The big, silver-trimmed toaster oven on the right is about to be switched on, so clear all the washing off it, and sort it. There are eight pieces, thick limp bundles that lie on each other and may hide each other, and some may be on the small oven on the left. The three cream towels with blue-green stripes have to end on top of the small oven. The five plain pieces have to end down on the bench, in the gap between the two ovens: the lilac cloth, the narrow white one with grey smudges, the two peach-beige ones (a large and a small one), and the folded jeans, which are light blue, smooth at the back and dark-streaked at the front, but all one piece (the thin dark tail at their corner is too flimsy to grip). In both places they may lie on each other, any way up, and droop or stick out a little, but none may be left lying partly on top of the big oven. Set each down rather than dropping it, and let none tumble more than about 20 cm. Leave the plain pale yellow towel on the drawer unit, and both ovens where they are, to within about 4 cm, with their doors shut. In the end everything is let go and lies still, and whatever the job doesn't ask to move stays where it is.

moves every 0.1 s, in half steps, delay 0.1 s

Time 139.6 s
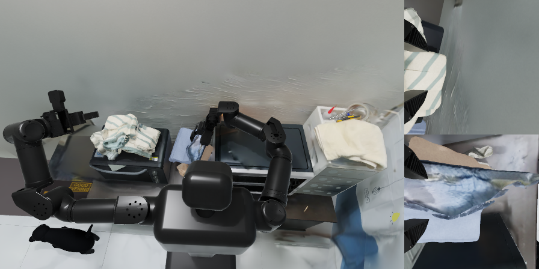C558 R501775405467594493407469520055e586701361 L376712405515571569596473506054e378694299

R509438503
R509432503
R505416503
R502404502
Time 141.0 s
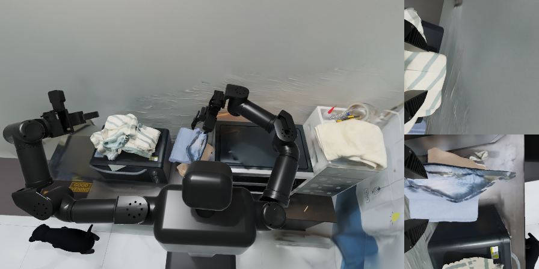C558 R503744405467594494407469520055e589688359 L376712405515571569596473506054e378694299

hold
hold
hold
hold
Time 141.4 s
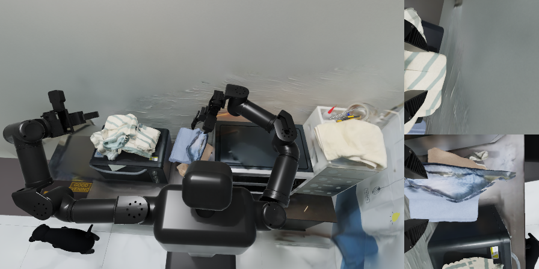C558 R503744405467594494407469520055e589688359 L376712405515571569596473506054e378694299

hold
hold
hold
hold
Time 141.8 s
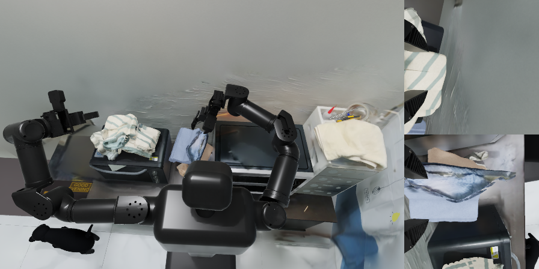C558 R503744405467594494407469520055e589688359 L376712405515571569596473506054e378694299

hold
hold
hold
hold
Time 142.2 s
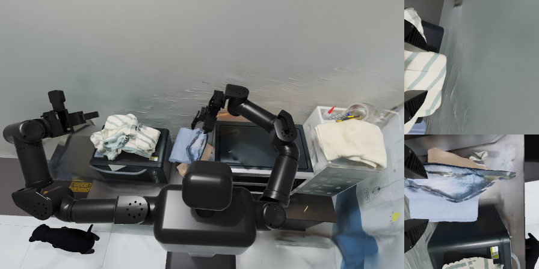C558 R503744405467594494407469520055e589688359 L376712405515571569596473506054e378694299

done
